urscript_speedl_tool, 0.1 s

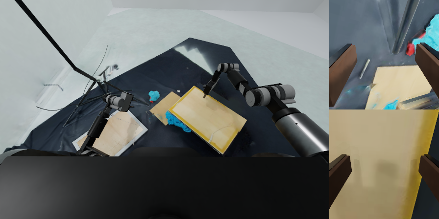R 376 796 623, 0 100 0, 64 0 77, 58. L -259 802 526, 29 86 43, 36 -51 78, 49. Base. Camera 929, 0 86 51, 100 0 0

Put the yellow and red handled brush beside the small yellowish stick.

speedl(in_tool([0.000, 0.000, 0.000, 0.00, 0.00, 0.00]), a=5) # right
rq_move(56) # right
speedl(in_tool([0.341, 0.014, -0.097, -0.86, 0.09, -1.01]), a=5) # left
rq_move(83) # left
set_base([0.000, 0.000, 0.00])
